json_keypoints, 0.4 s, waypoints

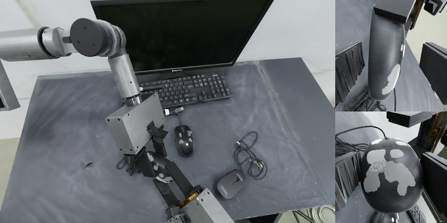R 526 -40 115, -1 100 -8, 57 7 82, 62. L 522 2 133, -17 -71 -69, -77 -35 54, 62. Camera 503 -50 555, 28 32 -91, 81 -59 4
{"right": {"points": [526.3, -160.1, 124.4, 502.5, -43.2, 81.6, 548.6, -37.7, 148.6]}, "left": {"points": [542.3, 87.3, 215.1, 491.0, -11.8, 154.9, 553.6, 16.5, 110.5]}}

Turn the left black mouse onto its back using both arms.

{"right": {"points": [526.3, -160.1, 124.4, 503.7, -43.1, 83.3, 547.4, -37.9, 146.7]}, "left": {"points": [539.6, 78.5, 207.3, 490.9, -18.8, 144.7, 547.2, 6.9, 104.4]}}
